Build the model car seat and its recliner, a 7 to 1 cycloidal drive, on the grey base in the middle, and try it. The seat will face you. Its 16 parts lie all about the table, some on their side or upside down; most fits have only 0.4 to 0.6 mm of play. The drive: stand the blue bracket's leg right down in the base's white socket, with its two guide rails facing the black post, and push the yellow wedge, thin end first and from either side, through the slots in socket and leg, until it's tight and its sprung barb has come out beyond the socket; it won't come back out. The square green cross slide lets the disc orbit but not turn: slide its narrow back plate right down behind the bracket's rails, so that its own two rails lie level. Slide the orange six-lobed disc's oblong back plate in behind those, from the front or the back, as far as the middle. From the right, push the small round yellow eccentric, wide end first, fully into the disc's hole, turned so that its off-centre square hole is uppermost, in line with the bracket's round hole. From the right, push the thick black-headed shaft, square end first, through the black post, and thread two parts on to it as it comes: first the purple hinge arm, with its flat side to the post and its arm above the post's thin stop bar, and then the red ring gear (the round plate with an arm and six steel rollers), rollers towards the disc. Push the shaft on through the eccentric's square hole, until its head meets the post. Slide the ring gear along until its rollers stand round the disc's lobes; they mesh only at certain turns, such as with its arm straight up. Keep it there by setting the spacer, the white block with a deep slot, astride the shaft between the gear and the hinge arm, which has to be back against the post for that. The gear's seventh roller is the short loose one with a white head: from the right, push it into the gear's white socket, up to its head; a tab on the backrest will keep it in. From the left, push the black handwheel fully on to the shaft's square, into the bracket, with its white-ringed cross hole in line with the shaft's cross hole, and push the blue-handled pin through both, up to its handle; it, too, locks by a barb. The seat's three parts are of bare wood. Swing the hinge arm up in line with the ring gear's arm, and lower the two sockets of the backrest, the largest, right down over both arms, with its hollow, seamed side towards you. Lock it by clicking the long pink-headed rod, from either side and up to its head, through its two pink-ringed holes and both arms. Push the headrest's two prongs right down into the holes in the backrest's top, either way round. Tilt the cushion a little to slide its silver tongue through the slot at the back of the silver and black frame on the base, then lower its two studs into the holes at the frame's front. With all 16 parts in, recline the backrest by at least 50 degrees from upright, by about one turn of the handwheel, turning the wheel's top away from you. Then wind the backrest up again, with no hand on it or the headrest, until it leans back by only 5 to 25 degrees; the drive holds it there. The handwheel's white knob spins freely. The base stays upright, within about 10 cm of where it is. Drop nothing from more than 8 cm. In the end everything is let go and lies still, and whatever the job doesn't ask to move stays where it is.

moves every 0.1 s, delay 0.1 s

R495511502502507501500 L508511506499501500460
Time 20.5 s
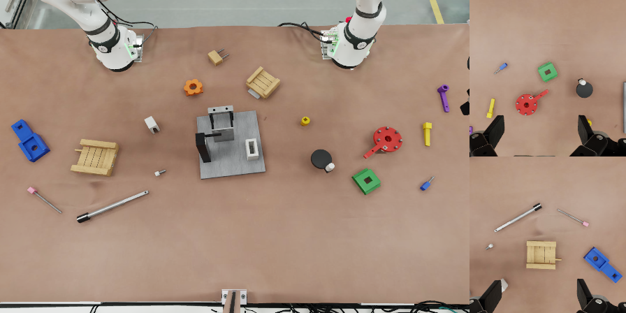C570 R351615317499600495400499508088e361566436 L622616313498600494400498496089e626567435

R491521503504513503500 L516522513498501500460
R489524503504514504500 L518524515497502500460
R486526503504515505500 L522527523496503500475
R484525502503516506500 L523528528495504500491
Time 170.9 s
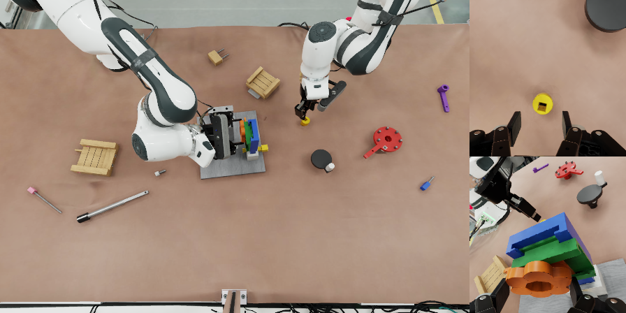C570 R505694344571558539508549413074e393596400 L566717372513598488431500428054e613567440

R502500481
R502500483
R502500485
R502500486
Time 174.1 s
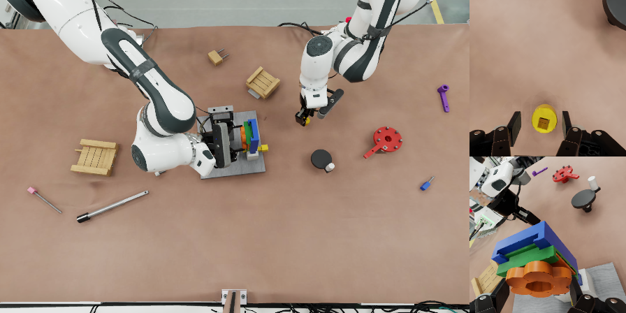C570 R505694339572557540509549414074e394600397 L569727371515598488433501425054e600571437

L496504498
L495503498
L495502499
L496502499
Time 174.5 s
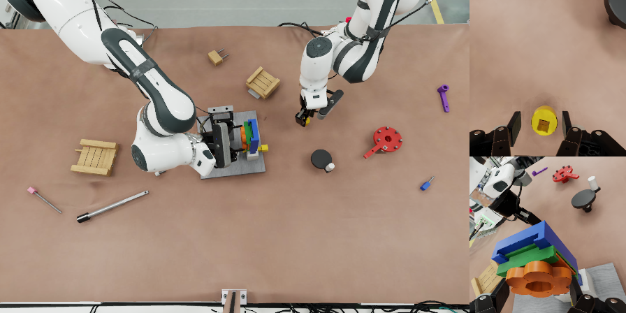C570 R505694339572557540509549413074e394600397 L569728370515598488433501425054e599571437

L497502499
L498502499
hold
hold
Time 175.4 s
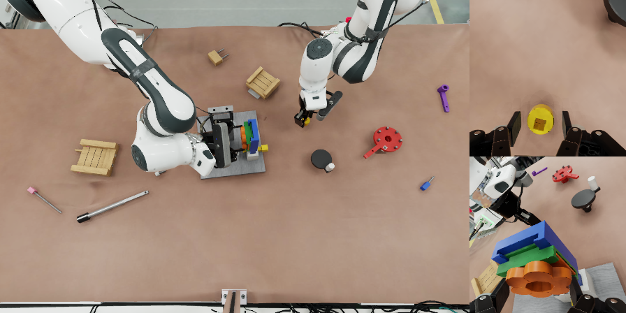C570 R505694339572557540509549413074e394600397 L568729370513598488434500425054e598572436

R500500500500500500515 L500499500500500500460
R500500500500500500515 L500499500501500500460
R499500500500500500510 L501499501501500500466
L501500501501500500468
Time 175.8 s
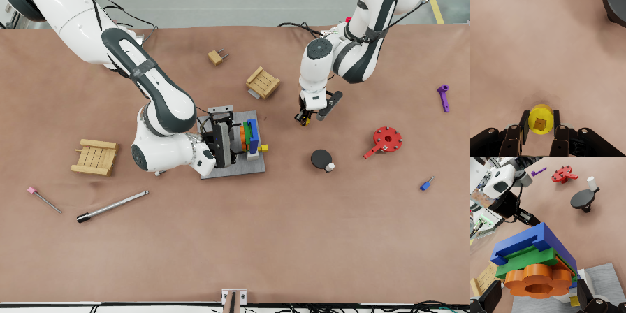C570 R506694339572557539509549413089e394600397 L568729370513598488434500425032e598572436

L501500501500500499468
L500500501500500499468
hold
hold
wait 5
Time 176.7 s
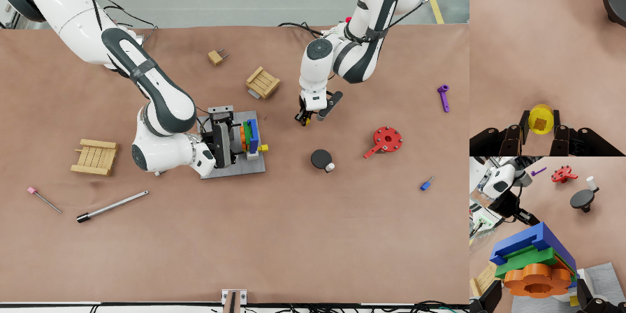C570 R506695339572557539508549413088e394600397 L568729370513598489434500425032e598572436

hold
hold
hold
hold
hold
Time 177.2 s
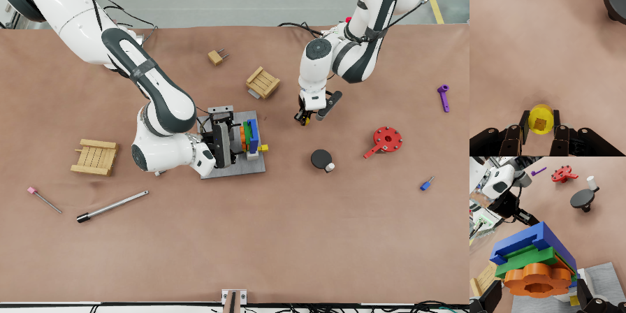C570 R505695339572557539508549413088e394600397 L568729370514598489434501425032e598572436

hold
hold
hold
hold
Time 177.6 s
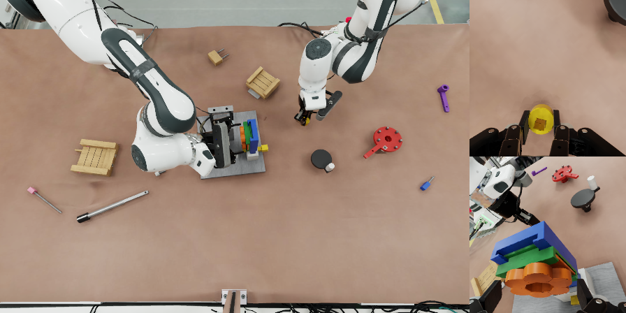C570 R505694339572557540509549413088e394600397 L568729370514598489434501425032e598572436

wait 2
R492493495 L500485500500500501490
R482485490 L500470500501499502490
R481485489 L499467501
R473475487496500500500 L494453504505495510490
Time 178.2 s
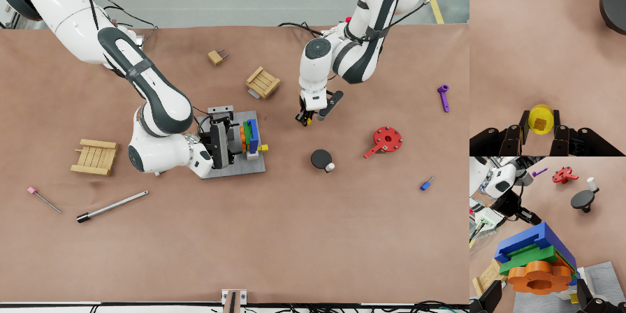C570 R503692337572557540509550414088e393599397 L569727368516598488434501425032e600571437

R468467487492500499500 L492444507508492518490
R469458493485499499460 L492437508510490523490
R470451500479499498460 L491432510512489527490
R473447506475499498460 L490431512513489529490
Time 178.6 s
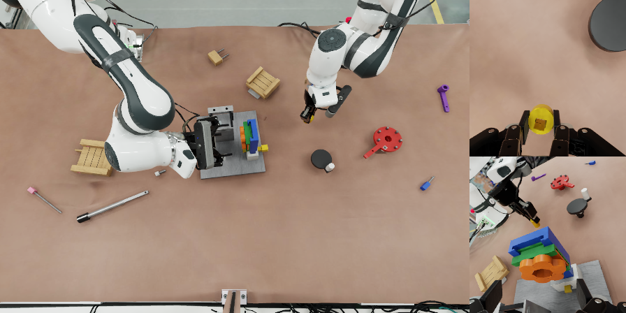C570 R495682333573558535509543410079e388592401 L568714366507599492442498419032e615567440

R476447510473500498476 L489431513513489530490
R480448512474501497492 L487432513513490530490
R482450512475501496500 L485432511512490530490
R486457510479502496500 L480433507511490529490e562511524
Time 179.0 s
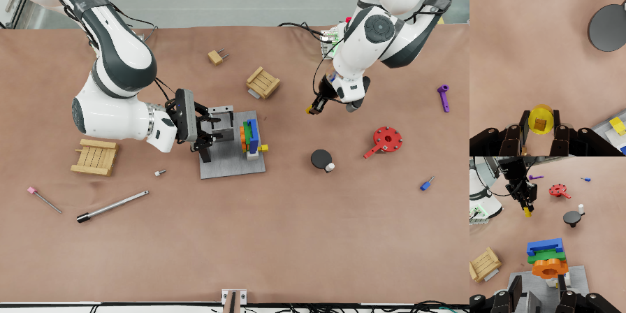C570 R487666334573565521512519402046e382578415 L567696366484599503455496411032e637566444

R489464507482502495500 L476433502510490529490e551511520
R495478503488502496500 L471438497509491528490
R500489499493502496500 L468443494509491527490
R504496496496501496500 L472455495507494522490
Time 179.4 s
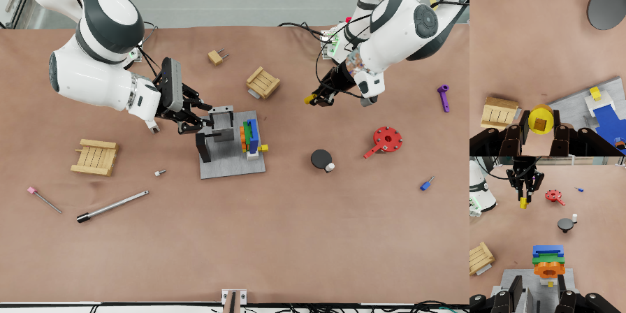C570 R483655338574567510512503401046e378571428 L562680365461592509469496405032e650568448

R507498494498501496500 L466461493506494521490
R508498493498501496500 L459464490507494522490
R509496492498502496500 L462468491505495520490
R509497493499501496500 L460472486505494521490
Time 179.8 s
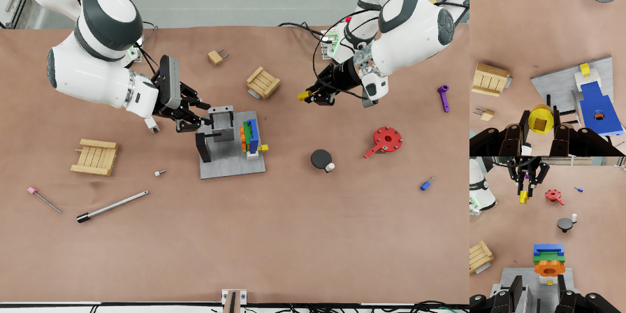C570 R482655338574566509512501401046e377570429 L554672362445583512478500403032e653569446

R507499495 L458474482505492522490
R504501496 L463479482503493519490
R503502496 L461484479503492519490e487500479
R503502497 L458486475504490520490e481500477
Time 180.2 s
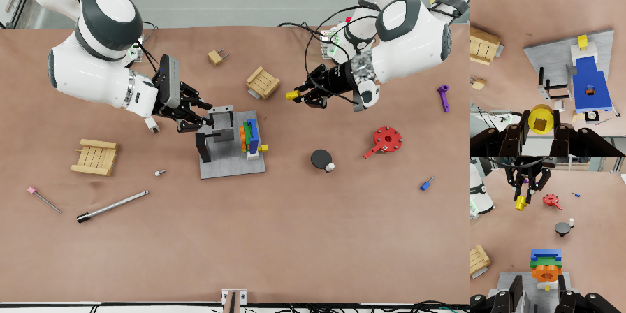C570 R483654337576564508511500401046e377570429 L543667359431571514484504401032e652570439

R503501497 L464490476503491516490
R503499497 L463494473502490515490
R503498497 L460493471503489516490
R502497498 L465494474502490515490
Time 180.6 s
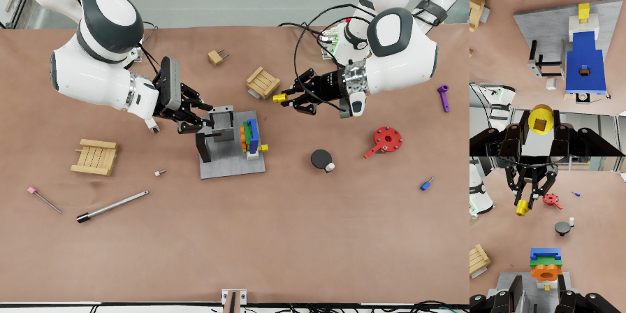C570 R483655337576564508511500401046e378570429 L532665354419558512492510401032e648571432

R501498499 L464495474503490516490
L462493473504489518490
L467492476503490517490
L463492477505489519490
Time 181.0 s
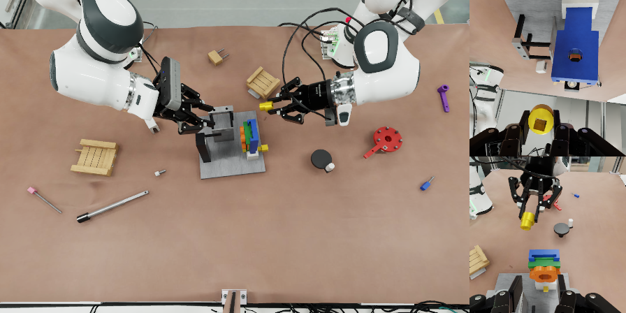C570 R484655336576564508511499401046e378570428 L522665348412547508499514401032e644574423

L461492476507488522490
L466492478506489521490
L467495480507490520490
L470495481506491518490
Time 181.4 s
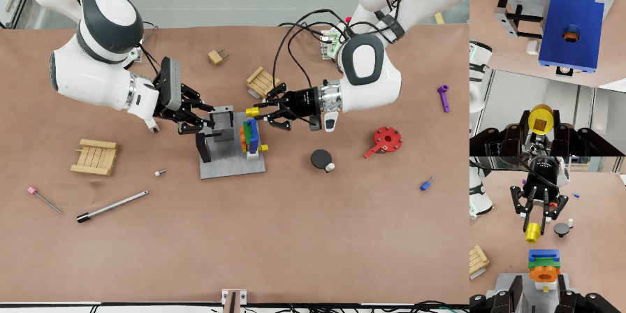C570 R484655336576564508511500401046e378570428 L511664343406535502505519402032e644580412

L473495481506491516490
L476496482505491514490
L482496485504492511490
L485497488502494508490
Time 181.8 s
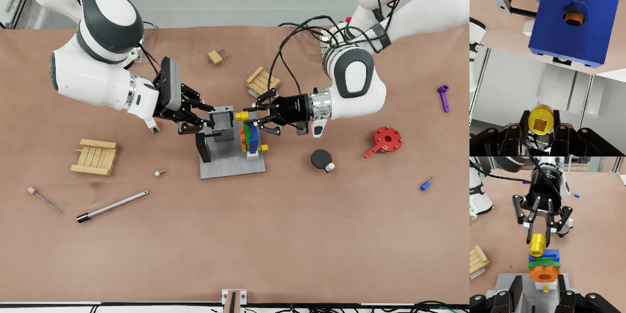C570 R484655336576564508511500401046e378570428 L504664339403524499508525404032e647589402

L488497491501495506490
L488497492500496505490
L488498493500496504490
L488498493500496503490
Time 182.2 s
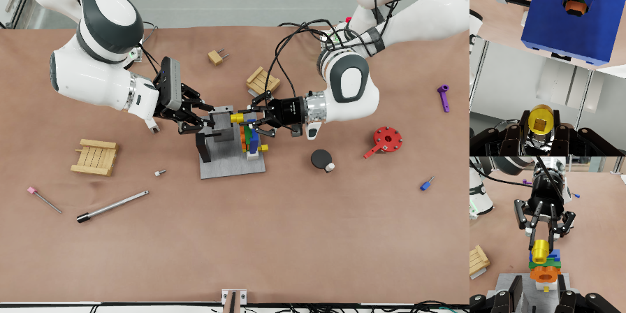C570 R484655336576564508511500401046e378570428 L500664338402520498508527404032e646593398

L488499493500496503490
L491499494501496503490
L494499494501496503490
L497499494501495503490
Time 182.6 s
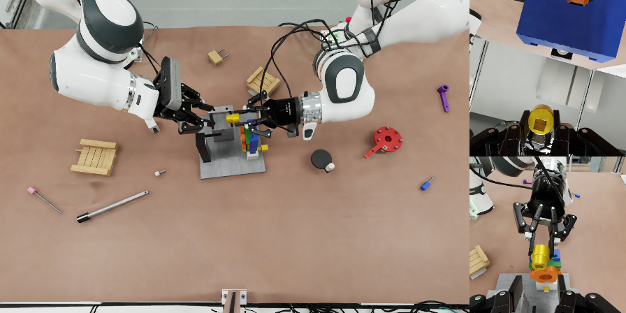C570 R484655336576564508511500401046e378570428 L498663338402521498508526404032e644593397

L499499494501495503490
L499499495501496503490
L498499496500496504490
L498498497500497504490
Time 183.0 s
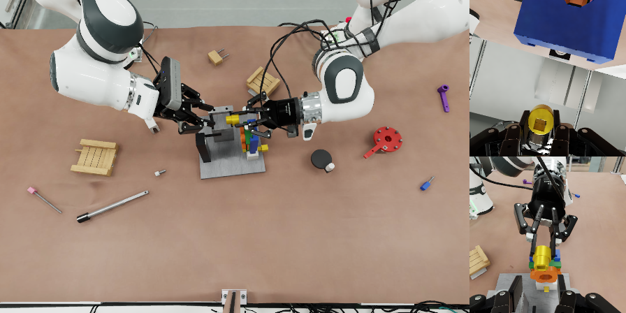C570 R484655336576564508511500401046e378570428 L498664337402521496509527404032e644594396

L498497499499498503490
L499498499
L501498500
L502498500
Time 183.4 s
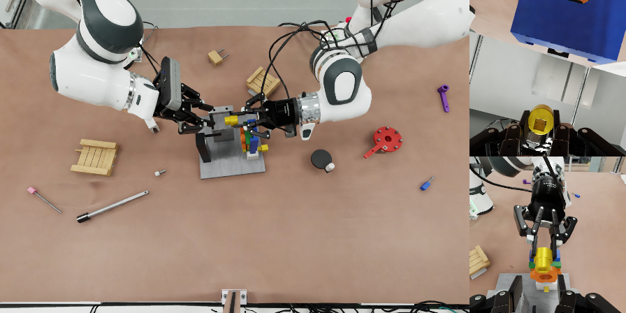C570 R484655336576564508511500401046e378570428 L497664336402518494511528404032e646597394

L502499501
L502499501
L502500502
L501501502
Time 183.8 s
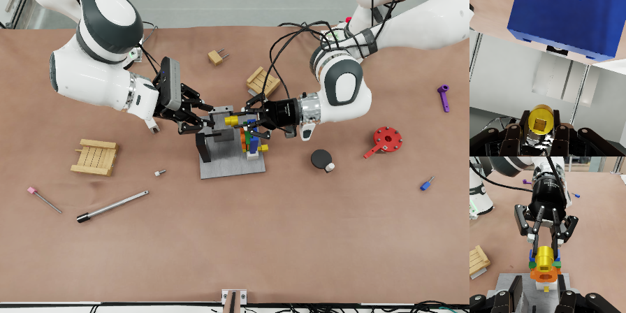C570 R484655336576564508511500401046e378570428 L497663336402517494511527404032e646598394

L501501503
L501502503
R506505499 L501502503
R511510498501500501500 L501502503
R516514498 L501502502
R519516498 L501501501
R518514497 L502501501
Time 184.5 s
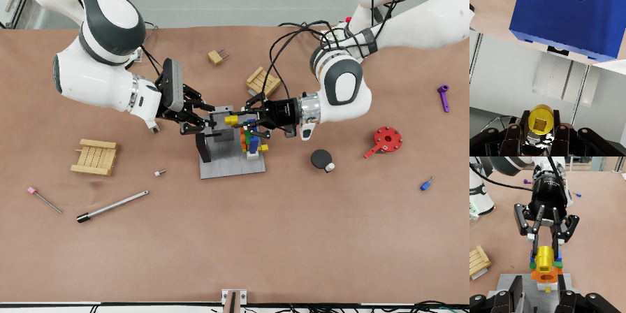C570 R485656337576564510512501401046e378571427 L497663336402517494511527404032e646598394

R517512496
R515510495
R514509495
R513508495
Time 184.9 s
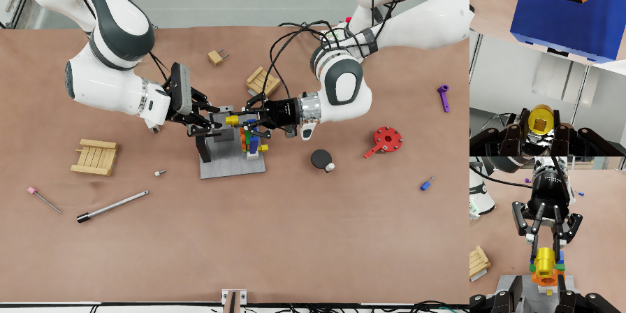C570 R489660338576564511512502401046e380572425 L497663336402518494511527404032e647598394

R513508496
R513508496
R512506496
R510505495
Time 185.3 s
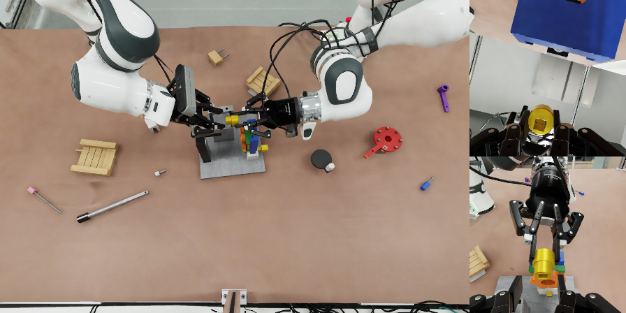C570 R490661338576564511512502401046e381573424 L497663337402518494511526404032e646597395

R509505495
R508504495
R508503495
R508503495
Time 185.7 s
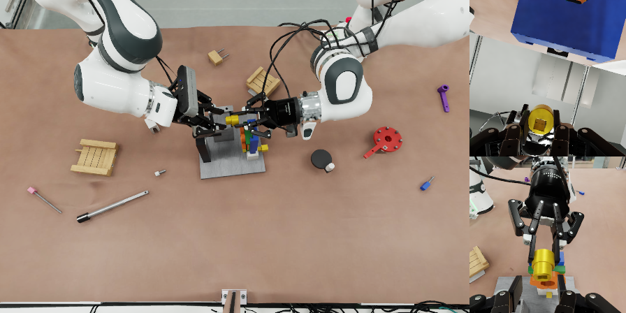C570 R491662338576564511512502401046e381573423 L497663337402518494511526404032e646597395

R507502495
R506502497
R504502498
R502501499
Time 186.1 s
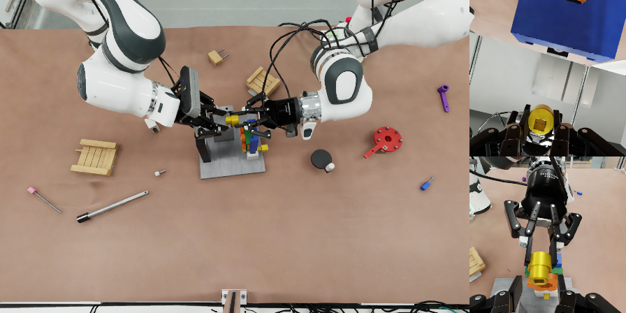C570 R493662337576564509511501401046e382574423 L497663337402518494511526404032e646597395

hold
hold
hold
hold
R499500500500500500460
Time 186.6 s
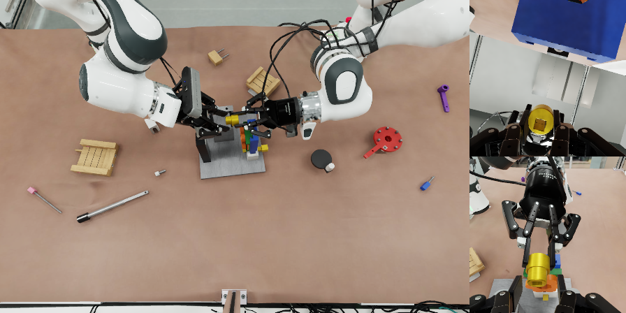C570 R493663337576564509511501401046e382574422 L497663337402518494511527404032e646597395

R499500500500500500460
R499500500500500500460
R499500500500500500472
R498500499500500500476 L498499502
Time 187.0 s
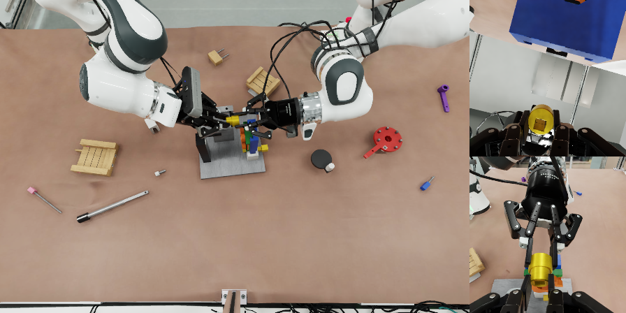C570 R493663337576564509511501401023e382574422 L498663336402518494511527404032e646597395

R498500499500500500476 L498499502
R498500500500500500476 L498499502
R498500500 L498499502
R498500500 L498499501
R498500500 L498499501
L498499501
L498499501
L498499501
L498499501
L498499501
L498499501
L498499501
L498500501
L498500501
L498500501
L498500501
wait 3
L500500501
L500500500
L500500500500500500530
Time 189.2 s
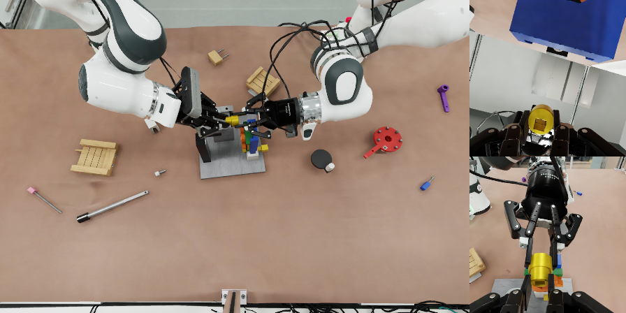C570 R493663337576564509511501401023e382574422 L497663336402518494511527404032e646597395

L500500500500500500530
L500500500500500500530
L502501499500499499520
R502500503 L506503494500498499508
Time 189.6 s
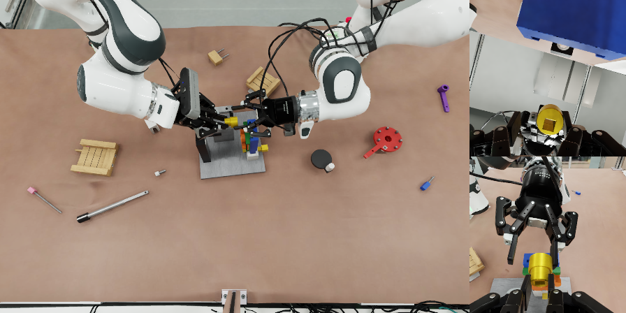C570 R492663336576564509510501401023e382574422 L495662338402517495510527404059e646597394

R504500504 L509504492
R504500504 L508504492
R504499504 L508503493
R503499504 L505503495
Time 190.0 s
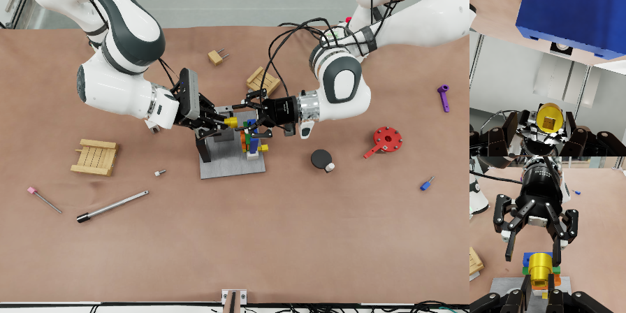C570 R492663336576564509511501401023e382574422 L496663337402518494511527404062e646597394

R503499503 L503502498
hold
L500501501
L514500504500501500500
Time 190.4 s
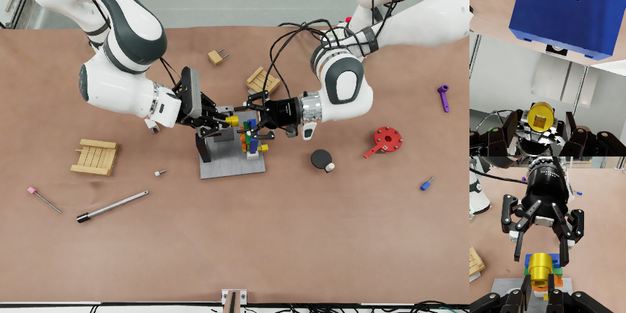C570 R493663337576564509511501401023e382574422 L497663336402518493512527404062e647597395

L529498505499501499500
L536496507
L543498511495504496476
L546502516492505493476
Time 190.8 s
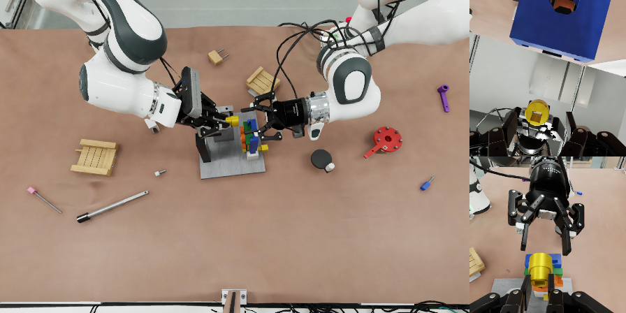C570 R493663337576564509511501401023e382574422 L504663335402519492513526404062e651596397

L547506520491506491477
L535506519493505491495
L535508520493506490500
L536511520492507489500
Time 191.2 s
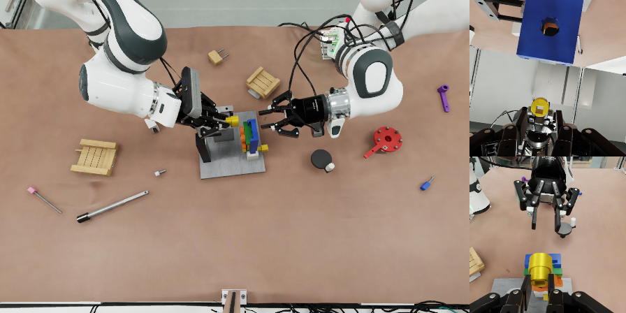C570 R493663337576564509511501401023e382574422 L517664337403523492512516402039e658590406

L542512520492507489500
L534511517494506491500
L537512518494506490500
L538513519493506490500
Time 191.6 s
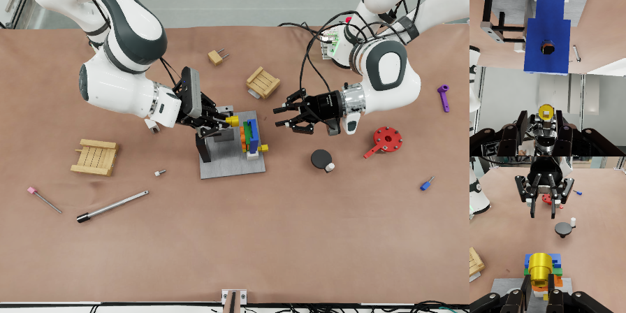C570 R493663337576564509511501401023e382574422 L528666340405531493509506401039e660584415

L542514520492507489500
L534512517495506490500
L536514517494507490500
L537515518494507489500
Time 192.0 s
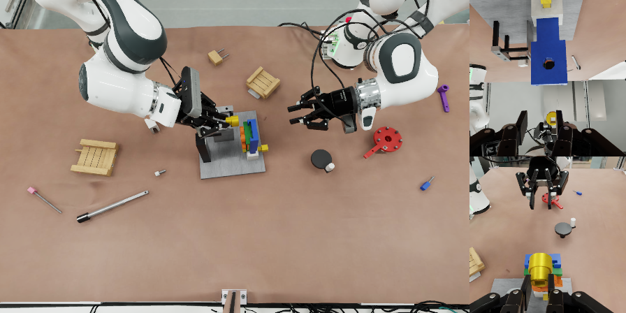C570 R493663337576564509511501401023e382574422 L540668343408538494505497400039e662580424

L542516519493508489500
L534514516495507491500
L536515516495507491500
L538515517494508490500
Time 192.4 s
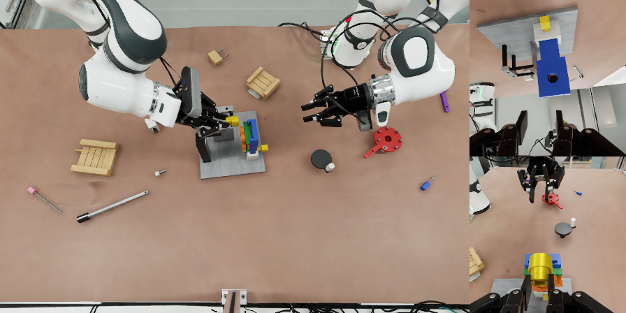C570 R493663337576564509511501401023e382574422 L551671346411545495500489401039e663577433

L542516518492509489500
L534513516494508491500
L536514516494508491500
L538516517493509491500
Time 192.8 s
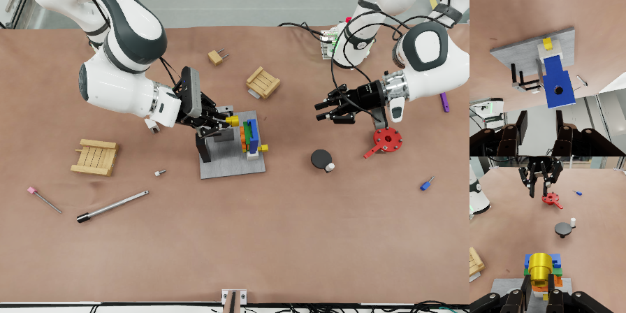C570 R493663337576564509511501401023e382574422 L562674348414552496493482402039e664575440

L543517518493510490500
L534514516495509492500e490491520
L536514516495509491500e489492519
L538516517494510490500
